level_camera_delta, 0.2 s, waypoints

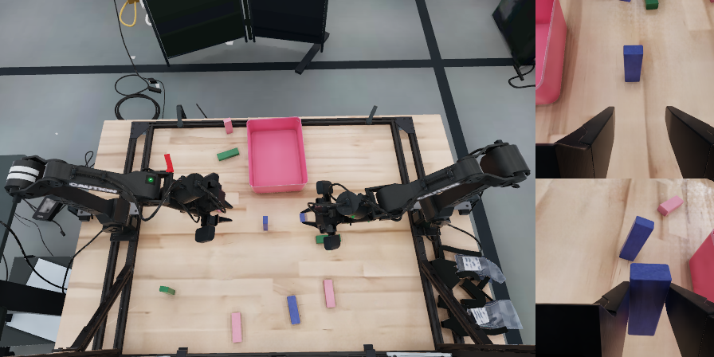R 97 927 308, -80 59 10, -11 -31 94, 23. L -120 903 312, 70 72 -1, -1 0 -100, 33. Camera 1036, -1 91 42, 100 1 0

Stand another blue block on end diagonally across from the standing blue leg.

R442489475478504515489 L500500500500500500499
